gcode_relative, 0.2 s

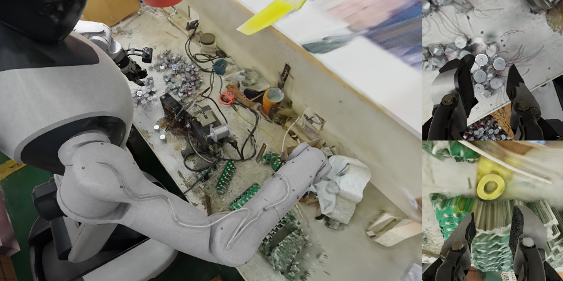R 495 -359 99, 7 2 -100, 21 -98 0, 38. L 228 360 138, 39 -18 -90, -42 -91 0, 31. Camera 97 -507 985, 25 45 -86, 87 -49 -1

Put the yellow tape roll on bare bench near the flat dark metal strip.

T1 G91 G1 X-3.6 Y3.1 Z-24.5 A-0.1 B0.4 C-1.0 S53.1
T2 G91 G1 X0.0 Y0.0 Z0.0 A0.0 B0.0 C0.0 S30.6
